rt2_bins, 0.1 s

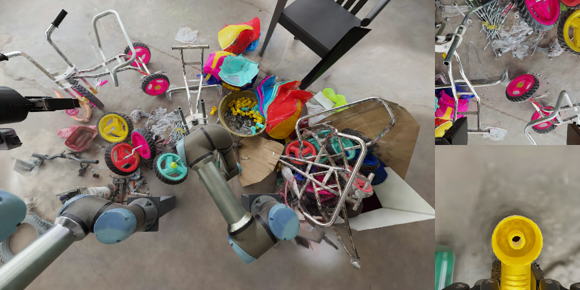R 234 -9 22, 0 1 -100, -7 100 1, 27. L 372 372 889, 50 1 -87, 0 100 2, 88. Camera 147 -62 1290, 23 -1 -97, -2 -100 1

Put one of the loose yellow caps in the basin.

0 129 128 130 128 128 128 255 128 128 128 128 128 128 0
